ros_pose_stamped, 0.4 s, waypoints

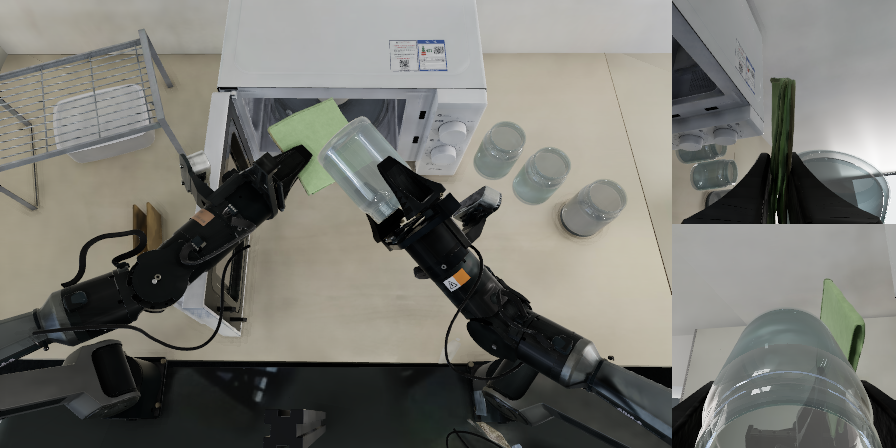R 211 -88 366, 70 66 27, 9 29 -95, 74. L 250 10 356, 75 -64 -14, -6 -27 96, 7. Camera -47 -48 866, 38 2 -93, 1 -100 -2
right_pose: {position: {x: 0.2114, y: -0.0884, z: 0.3657}, orientation: {x: -0.534, y: 0.283, z: -0.260, w: 0.753}}
right_gripper: {position: 0.0745}
left_pose: {position: {x: 0.2499, y: 0.0098, z: 0.3562}, orientation: {x: 0.719, y: 0.229, z: 0.346, w: 0.557}}
left_gripper: {position: 0.0075}

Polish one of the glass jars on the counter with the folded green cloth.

right_pose: {position: {x: 0.2103, y: -0.0880, z: 0.3646}, orientation: {x: -0.512, y: 0.327, z: -0.194, w: 0.770}}
right_gripper: {position: 0.0333}
left_pose: {position: {x: 0.2499, y: 0.0098, z: 0.3563}, orientation: {x: 0.719, y: 0.229, z: 0.346, w: 0.557}}
left_gripper: {position: 0.0000}
